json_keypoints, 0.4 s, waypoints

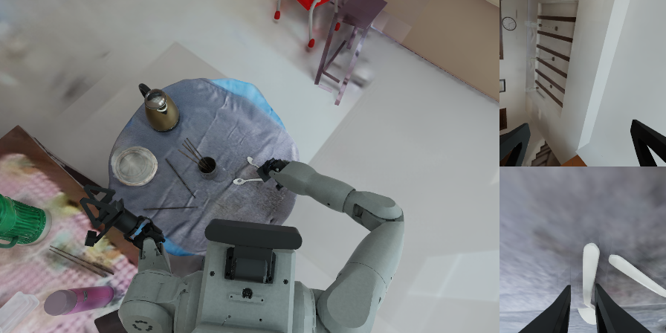R 557 -31 22, 25 25 -93, -72 70 0, 21. L 232 436 619, 37 66 66, -52 -44 73, 89. Camera 70 9 1403, 34 2 -94, 10 -100 2
{"right": {"points": [526.9, -60.8, 133.7, 571.8, -45.1, 21.6, 542.1, -16.1, 21.5]}, "left": {"points": [187.9, 356.9, 540.6, 204.2, 411.8, 659.3, 260.4, 459.9, 579.3]}}

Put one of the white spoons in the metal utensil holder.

{"right": {"points": [526.5, -60.4, 125.3, 569.3, -45.1, 12.2, 539.0, -15.5, 12.7]}, "left": {"points": [187.9, 356.9, 540.6, 204.2, 411.6, 659.4, 260.4, 459.8, 579.5]}}
